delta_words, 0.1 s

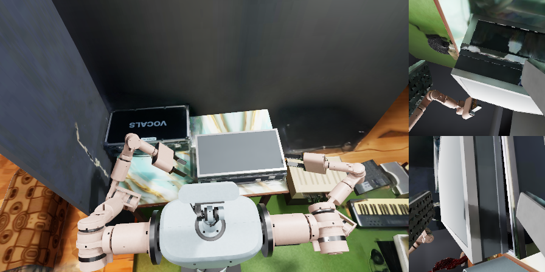R 432 1214 656, -84 40 37, 40 91 -7, 77. L -143 1200 605, 72 68 -15, -7 29 95, 82. Camera 1347, -2 83 56, 100 3 0

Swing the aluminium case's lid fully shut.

R right 20 up 20 tipaway 0 open 5 L right 5 up 1 near 2 tipaway 0 open 1
